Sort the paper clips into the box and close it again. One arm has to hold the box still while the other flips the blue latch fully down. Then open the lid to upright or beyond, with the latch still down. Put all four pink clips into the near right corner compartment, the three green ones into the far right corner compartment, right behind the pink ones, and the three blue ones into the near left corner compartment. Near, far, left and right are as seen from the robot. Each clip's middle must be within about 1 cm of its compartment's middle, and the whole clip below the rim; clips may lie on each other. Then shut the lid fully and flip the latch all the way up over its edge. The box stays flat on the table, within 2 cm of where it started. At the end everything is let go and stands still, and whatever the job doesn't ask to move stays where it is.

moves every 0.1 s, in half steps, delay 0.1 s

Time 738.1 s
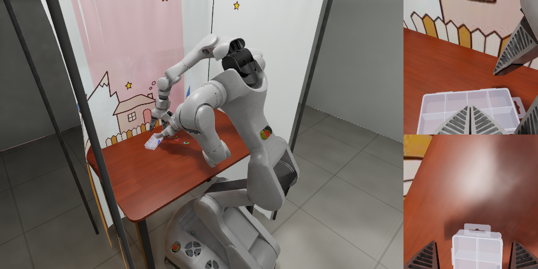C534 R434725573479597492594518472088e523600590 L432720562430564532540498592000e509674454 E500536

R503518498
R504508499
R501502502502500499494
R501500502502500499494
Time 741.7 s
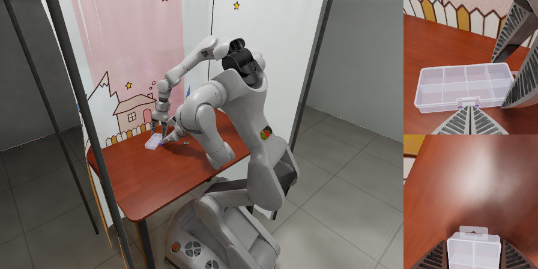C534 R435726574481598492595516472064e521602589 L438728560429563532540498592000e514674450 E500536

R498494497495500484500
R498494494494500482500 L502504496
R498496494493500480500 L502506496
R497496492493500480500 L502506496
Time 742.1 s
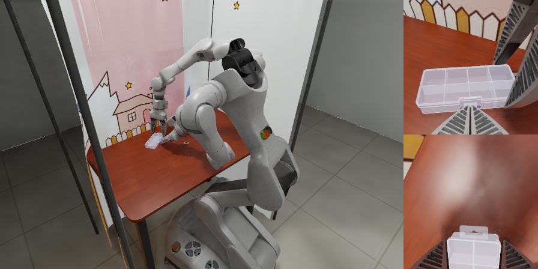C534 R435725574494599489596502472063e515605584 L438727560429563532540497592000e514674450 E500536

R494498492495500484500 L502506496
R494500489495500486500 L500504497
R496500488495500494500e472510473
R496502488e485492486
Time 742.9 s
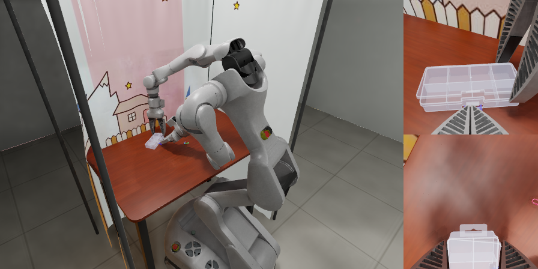C534 R435724574504599486595492471063e508609578 L438728559429563532540498592000e514674450 E500536

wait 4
R499500498500500500521
R499500498500500500521
R499500498500500500514 L500492500
L500484500
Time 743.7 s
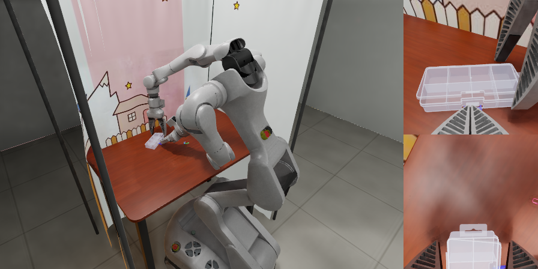C534 R435724574504599486595492471082e508608579 L438727559429563532540498592000e514674450 E500536

R502500506496506505500 L505484504
R504498512494512509500e522466526 L510486507
R508494531487524520500e557456553 L506492505498500501536
R503486540483532530500 L501498502498500501536
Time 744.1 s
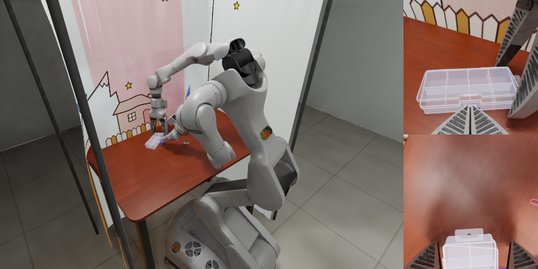C534 R436725576495598481593497462083e515605584 L439725560430564532540498592013e514673451 E500536

R518488537480538530494 L500502500498500501523
R524492525476536528494 L498502501
R530494510470536530488 L498502501
R537496502466538531488 L497502502
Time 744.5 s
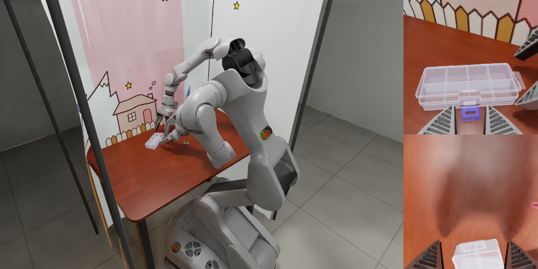C534 R439723580467589469579508439072e535604594 L440726560430564531540499592035e514673451 E500536

R542500496462538529488 L496502501
R544504495459536525488 L496500501
R536510495469526518488 L496498501
R524514492480516513488 L496498501
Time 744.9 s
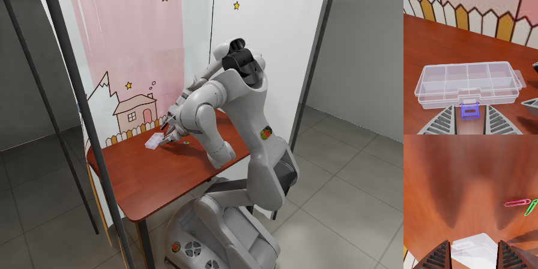C534 R446723580444572459561503421051e555610598 L440727560430564531540499592035e514673451 E500536

R506510488489508506488 L496498501
R500514487496502501488 L496498501
R496506491498500501488 L496498501
R499502496501500502488
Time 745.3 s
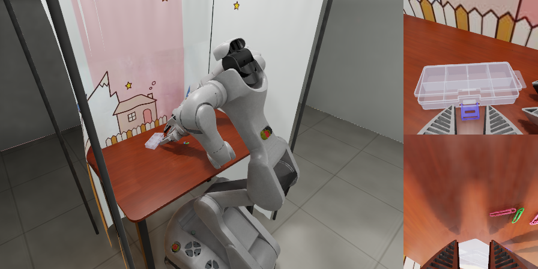C534 R447725578441569458558500419031e559614597 L440727560430564531540499592035e514673451 E500536

R499498498501500502488
R499500498500498500488
R500500500500498500489
R500498500500498500491
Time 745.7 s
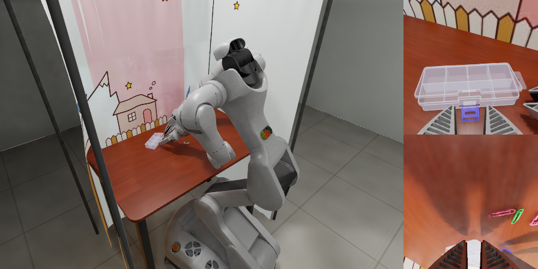C534 R447725578441569458558501419012e559614597 L439727560429564531540499592035e514673451 E500536

R499498498500500500493
R499500498500500500495
hold
hold
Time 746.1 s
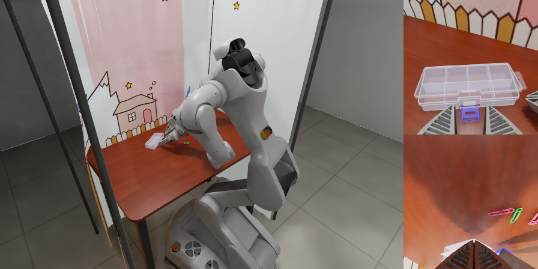C534 R447725577441569458558501419000e559614597 L439727560429564531540499592035e514673451 E500536

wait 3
L498504501
L498508501
L498506501502500499496
L500506500
L501504502500500500494
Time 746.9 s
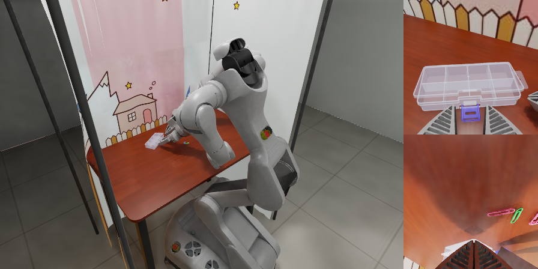C534 R447725577441569458558501419000e559614597 L439728560429563532540499592031e514674451 E500536

L503504500500500500494
L503502500500500500494
L503500500500500500494
R493498498 L503500500500500500494
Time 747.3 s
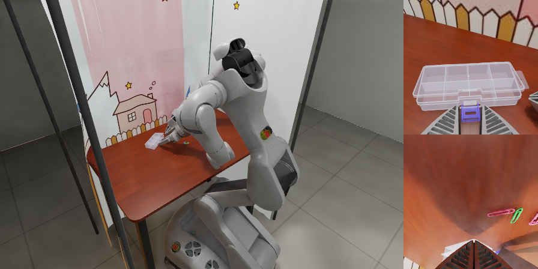C534 R447725577441569458558500419000e559614597 L439728560429563531540499592023e513674451 E500536

R488494497 L503500500500500500495
R482486493 L503500500500500500495
R479478488 L503502500500500500495
R472466489 L502502499500500500507
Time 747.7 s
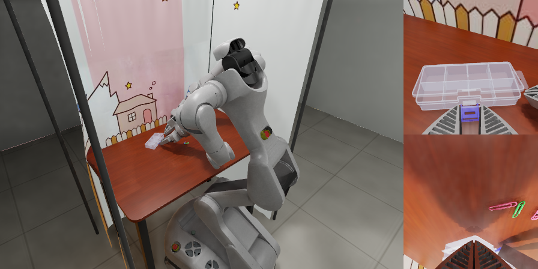C534 R444723576441569458559500419000e557613597 L439728560429563532540499592022e513674451 E500536

R466458491500502503500
R456454501500508503500
R453456510500512500500
R446470515500514500500
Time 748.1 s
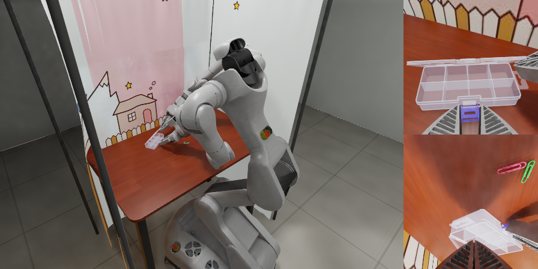C534 R437715576439569461555500416000e555610598 L439728560429563531540499592022e513674451 E500536

R442482519500516500500
R448502517500514500500 L500500500500500500514
R455516514500510500500 L500500500500500500510
R480518507499506498500 L500500500500500500505
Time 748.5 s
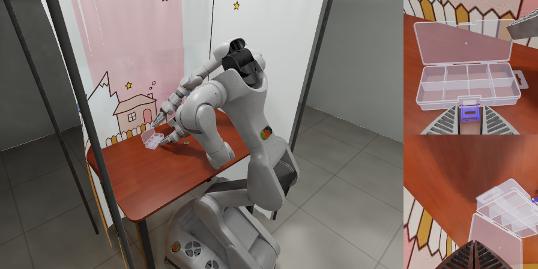C534 R425713580435568467546501411000e551609598 L439728560429563531540499592031e514674451 E500536

R498512504 L500498500
R528494507502500499500 L503490500
R552480509503498498500 L504484499
R575488517518490491518 L509478496499500498507
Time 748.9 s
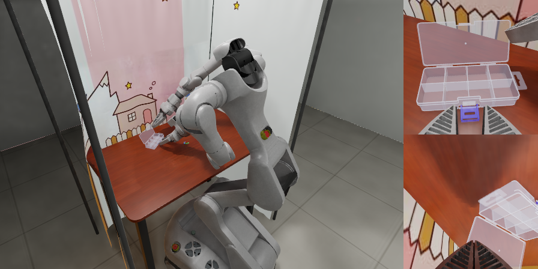C534 R429712580436570467547501412000e552607598 L439727560429563532540498592031e514674450 E500536

R586500518530482487518 L512476493499500498507
R602504519537472482513e544452502 L512476473500508500505
R616508521540466477500e542450499 L508478454500516500500
R626512518539462476500 L504482422498528501500
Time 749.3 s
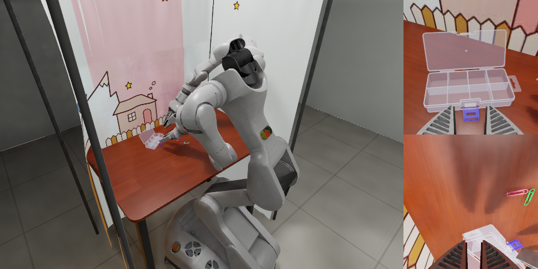C534 R452716584453585476565515425016e561598598 L441721556431563536545498590037e515675442 E500536

R625510517536460475500 L503482403500538500500
R620508517535458474500 L499486401500536503500
R619510516533456470500 L501486412499532506500e476492364
R615508514528456471500 L502492439499522506500e484486405
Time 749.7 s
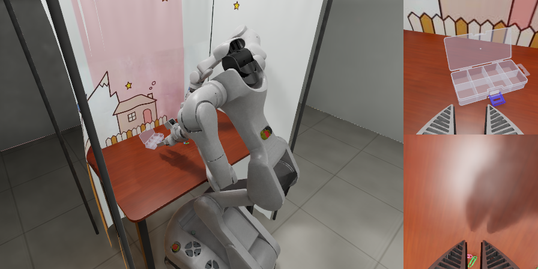C534 R480721587478597489587514454016e564589598 L441716539441561554566497575037e512676419 E500536

R612510513524456472500e502474496 L503498458498512504500
R590510510516466475500e502490499 L502502479498506501500
R575516504510476480500 L500502493
R546522501506484488500
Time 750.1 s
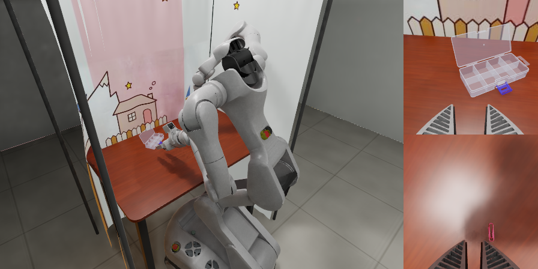C534 R500723590497600499598503479016e563584597 L442716534443560556570498572037e510675408 E500536

R520526497502492493500
R509520496
R505512496
R502506496
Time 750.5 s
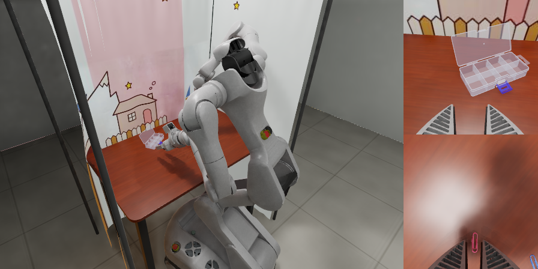C534 R502726590500600501598500482016e561584598 L442716534444561556570499572037e510675408 E500536

R503504498
R503502498
R502504496
R502502496
R503502498
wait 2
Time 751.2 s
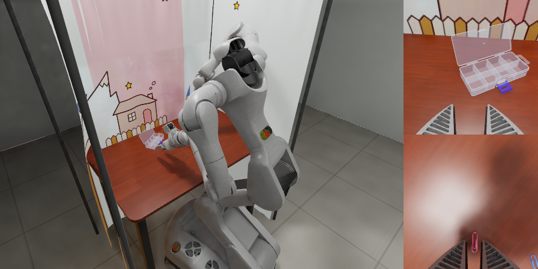C534 R502726590500600501598500482016e561584598 L442716534444561556570499572037e510675408 E500536

R501510502500504500500
R502518503500508500500
R501514502500506500500
R500510500
R497506500
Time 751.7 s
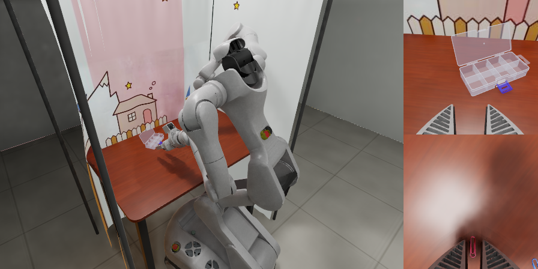C534 R502729590500600501598500480016e561586598 L442716534444561556570499572037e510675408 E500536

R497504500e508510501
Re508510501
R502502499
R502502499
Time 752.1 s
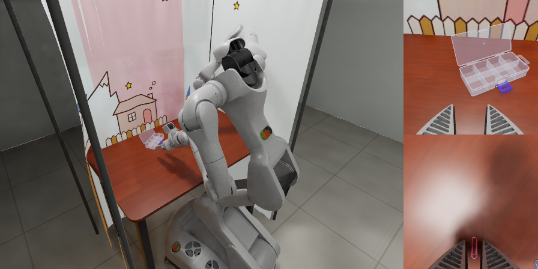C534 R502729591500600501598500479016e561587598 L442716534444561556570499572037e510675408 E500536

hold
hold
hold
hold
hold
hold
R500502500
R500504500
R502504499
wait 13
R502504499500500500495
R502504499500500500495
R502502499500500500493
R498498501500500500495
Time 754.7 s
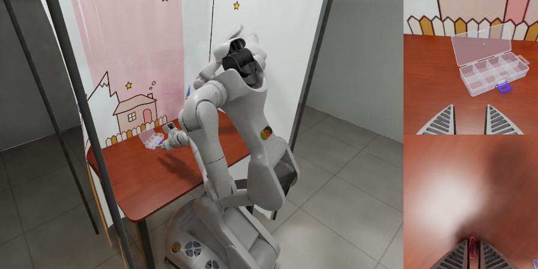C534 R502730590500600501598500479010e561587598 L442716534444560556570499572037e510675408 E500536

R498498501500500500495
R500498500500500500495
R500498500500500500495
R498498501500500500495
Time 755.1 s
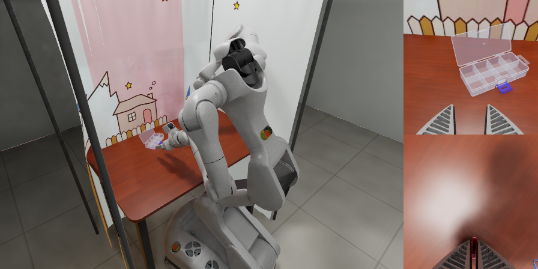C534 R503730590500600501598500479006e562587598 L442716534444560556570499572037e510675408 E500536

R500498503500500500506
hold
hold
R498498501
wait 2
R500486500
R500474500
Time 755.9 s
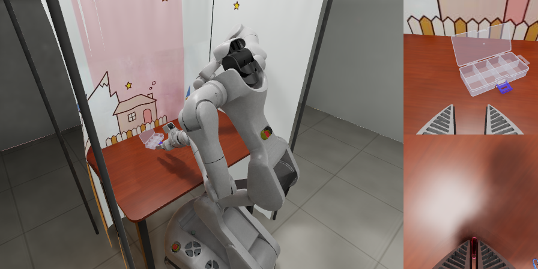C534 R503728591500600501598500479006e562586598 L442716534444561556570499572037e510675408 E500536

R497466500
R496466498
R496478498
R496492498
